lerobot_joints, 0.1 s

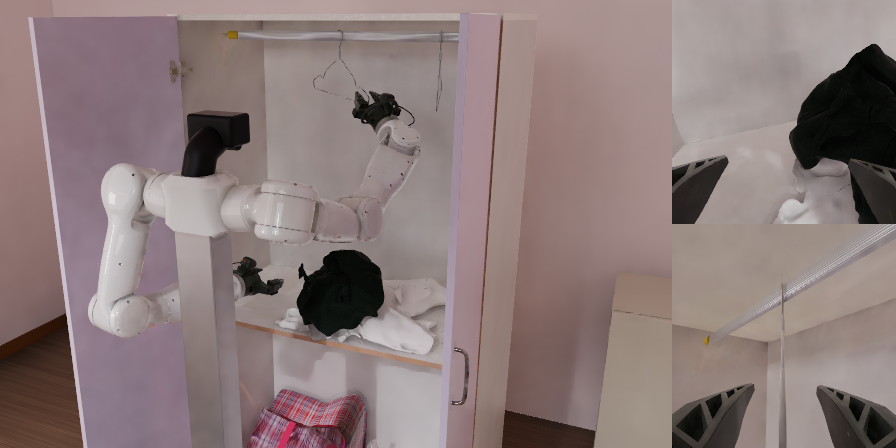R joints -20 -85 85 -48 31 8 45, 692 -51 731, 53 69 50, 80 -60 -1, 42. L joints 108 -86 -84 -101 8 -2 1, 478 156 202, 99 -11 -12, -13 -98 -17, 78. Camera -1102 -877 944, 85 44 -29, 46 -89 0
{"right_j1.pos": -19.8, "right_j2.pos": -85.2, "right_j3.pos": 85.1, "right_j4.pos": -48.2, "right_j5.pos": 30.7, "right_j6.pos": 8.2, "right_j7.pos": 44.9, "right_grip.pos": 54, "left_j1.pos": 107.8, "left_j2.pos": -86.1, "left_j3.pos": -84.0, "left_j4.pos": -100.7, "left_j5.pos": 8.0, "left_j6.pos": -1.5, "left_j7.pos": 1.3, "left_grip.pos": 100}

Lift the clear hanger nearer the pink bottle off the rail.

{"right_j1.pos": -19.1, "right_j2.pos": -85.3, "right_j3.pos": 85.0, "right_j4.pos": -47.5, "right_j5.pos": 30.9, "right_j6.pos": 8.4, "right_j7.pos": 45.2, "right_grip.pos": 0, "left_j1.pos": 107.8, "left_j2.pos": -86.1, "left_j3.pos": -84.0, "left_j4.pos": -100.7, "left_j5.pos": 8.0, "left_j6.pos": -1.5, "left_j7.pos": 1.3, "left_grip.pos": 100}
